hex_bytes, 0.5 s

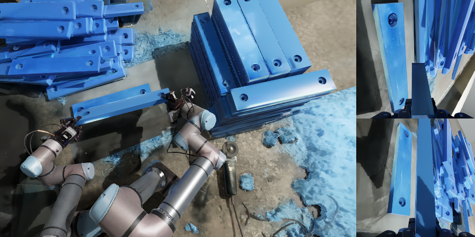R -67 1018 409, -62 55 55, -17 -79 59, 26. L -484 1015 291, 29 53 79, -17 -79 59, 27. Camera 1265, 0 96 29, 100 0 0

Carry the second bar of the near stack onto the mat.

8797249297F98167FBFFF92A7148227F98597EDFFD
